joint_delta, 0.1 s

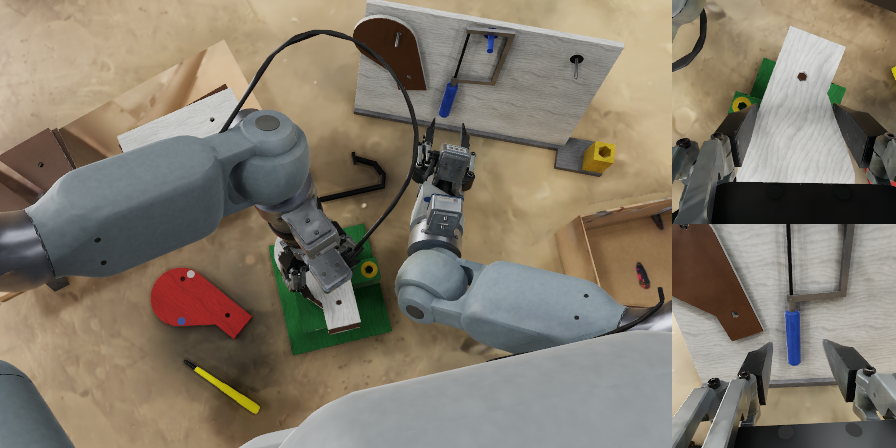R joints -53 63 -37 82 45 24 69, 471 -213 148, 86 -36 -37, -39 -92 -1, 44. L joints -1 -59 71 -96 4 -4 69, 257 22 197, -37 -16 -91, -38 92 -1, 64. Camera 112 45 1191, 22 -5 -97, -21 -98 0

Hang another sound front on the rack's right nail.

R493470497538514496470540 L498515500478520491482460
